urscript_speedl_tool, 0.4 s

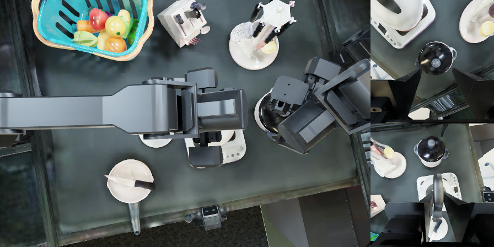R 65 552 46, 44 90 3, 6 1 -100, 16. L 244 567 71, 0 100 3, 40 -2 92, 65. Camera 702, 0 100 7, 100 0 0

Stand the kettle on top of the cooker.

speedl(in_tool([0.002, 0.002, 0.001, 0.00, 0.00, 0.00]), a=5) # right
rq_move(157) # right
speedl(in_tool([0.000, 0.000, 0.000, 0.00, 0.00, 0.00]), a=5) # left
rq_move(62) # left
